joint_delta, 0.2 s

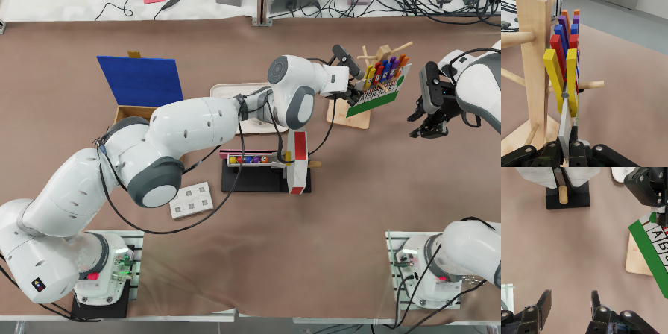R joints -7 -40 15 -151 25 110 -89, 328 -409 304, -5 22 -97, 99 -8 -7, 45. L joints -50 59 -15 -58 -29 166 34, 482 -300 227, 20 -78 -59, -90 -38 20, 4. Camera -43 27 1046, 32 1 -95, 0 -100 -1

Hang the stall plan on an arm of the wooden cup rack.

R500500500500500500500499 L500500500500500500500540
